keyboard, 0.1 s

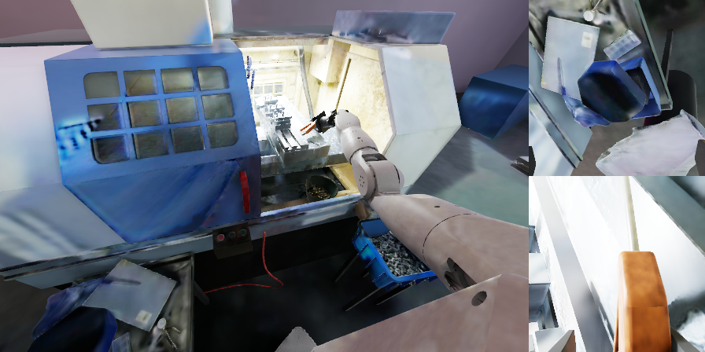R 285 498 976, -42 50 76, 50 82 -27, 48. L -293 349 -127, -18 94 29, -12 27 -96, 89. Base. Head -41 43. Camera 554, 0 69 73, 100 0 0

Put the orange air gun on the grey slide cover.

R> d1 r1 s1 z18
